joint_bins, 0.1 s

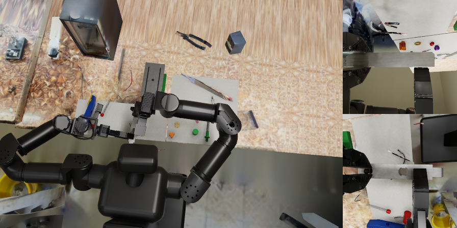R joints -106 -31 84 -121 -10 3 79, 323 64 163, 7 29 -95, 4 96 29, 11. L joints -51 99 -64 -137 146 46 -11, 212 84 130, -3 -96 -29, -8 -29 95, 26. Camera -20 -146 1445, 28 3 -96, 13 -99 0

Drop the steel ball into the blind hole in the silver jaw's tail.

128 128 128 128 128 128 128 0 128 128 128 128 128 128 128 0
